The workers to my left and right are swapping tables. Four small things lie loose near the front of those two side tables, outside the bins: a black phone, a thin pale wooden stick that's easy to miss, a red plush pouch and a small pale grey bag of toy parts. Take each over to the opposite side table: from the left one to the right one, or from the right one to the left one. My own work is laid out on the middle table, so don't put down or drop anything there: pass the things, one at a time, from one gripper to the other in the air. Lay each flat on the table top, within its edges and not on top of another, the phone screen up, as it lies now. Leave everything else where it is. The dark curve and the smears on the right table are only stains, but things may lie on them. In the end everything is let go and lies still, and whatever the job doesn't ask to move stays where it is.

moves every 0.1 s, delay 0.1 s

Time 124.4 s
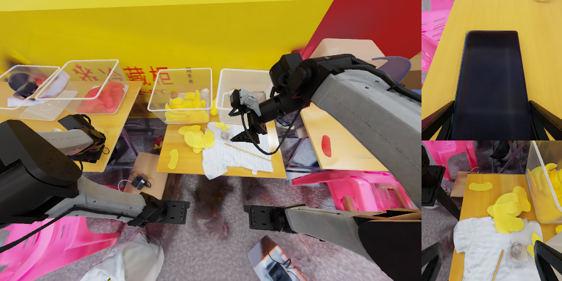C564 R516588301424564499500501600097 L356629294424565499497499600076

L502424502510505517490
L511433499508510514490
L521438498508517512490
L524438501508521512490
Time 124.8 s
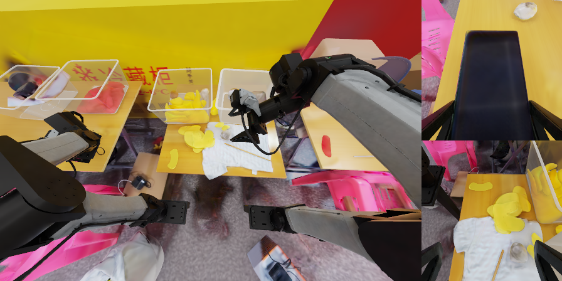C564 R516588301424564499500501600097 L360619294422562509507494600076

L527443502507523511490
L528448501506524510490
L530453501506525509490
L530454503506525509490
